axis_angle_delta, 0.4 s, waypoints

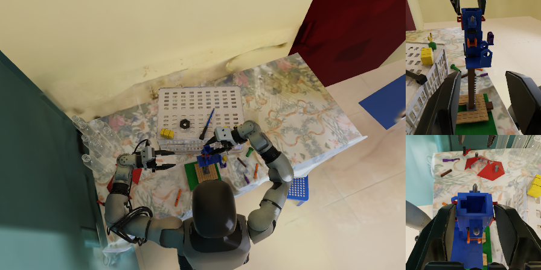R 293 -3 335, -17 84 -52, 98 18 -2, 34. L 266 141 310, 6 -99 -14, -100 -6 0, 41. Camera -43 47 1163, 43 -3 -90, -6 -100 0

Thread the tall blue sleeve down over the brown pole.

right position: 0.0 0.0 -0.3; rotation: -0.35 -0.07 -0.94 0.1; gripper: 0.0
left position: 0.0 0.0 0.0; rotation: 0.08 0.18 -0.98 0.1; gripper: 4.1
